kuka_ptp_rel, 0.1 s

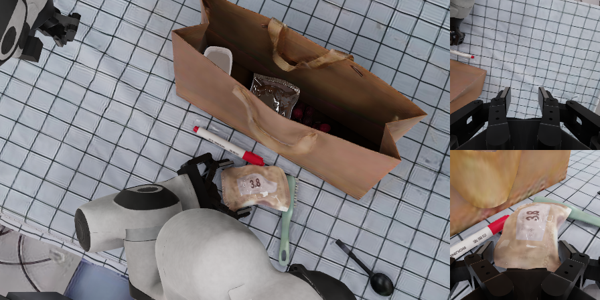R joints 28 35 24 -126 -79 110 114, 415 19 14, 57 -57 -59, -70 -71 0, 85. L joints -4 -16 15 -127 5 112 131, 460 352 343, 0 0 -100, -21 98 0, 38. Camera 235 -37 1350, 17 8 -98, 41 -91 0

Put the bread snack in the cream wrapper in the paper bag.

R: PTP_REL {A1 0.02, A2 0.05, A3 0.03, A4 0.00, A5 0.01, A6 -0.04, A7 0.05}
L: GRIP(38.1)
